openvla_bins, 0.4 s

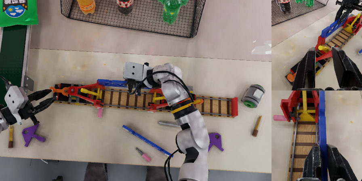R -30 -25 791, -71 14 69, 7 -96 27, 8. L -242 13 687, 75 -45 49, 62 73 -28, 21. Camera 850, 0 -26 -97

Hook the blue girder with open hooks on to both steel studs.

128 130 136 128 128 128 0 128 128 128 128 128 128 66
